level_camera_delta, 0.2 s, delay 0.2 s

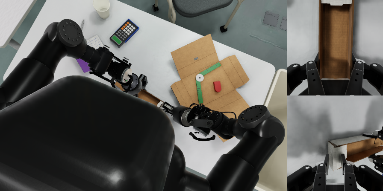R 93 1011 111, -46 84 31, -71 -55 44, 26. L -12 1036 173, 25 95 -16, -52 -1 -86, 55. Camera 1047, 0 99 16, 100 0 0

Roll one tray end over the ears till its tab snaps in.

R492502503481499473495 L500500500500500500493
